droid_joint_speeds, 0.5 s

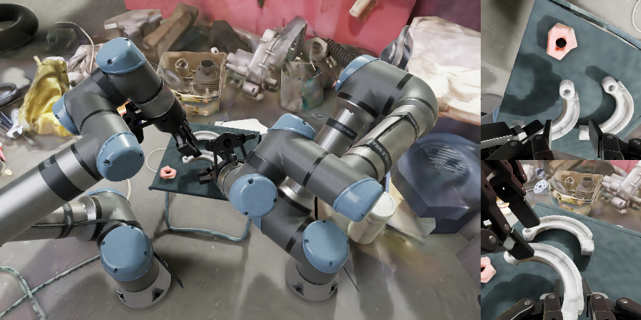R joints 45 -40 -128 -130 48 129, 186 15 291, 73 21 -65, 27 -96 0, 25. L joints -328 -138 124 -97 263 -164, 221 78 328, 9 -36 -93, 97 24 0, 45. Camera -341 -3 971, 63 -4 -78, -4 -100 2

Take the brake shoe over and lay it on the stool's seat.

[0.00, 0.01, -0.03, 0.01, 0.00, 0.00, 1.00, 0.00, 0.00, 0.00, 0.00, 0.00, 0.00, 0.48]
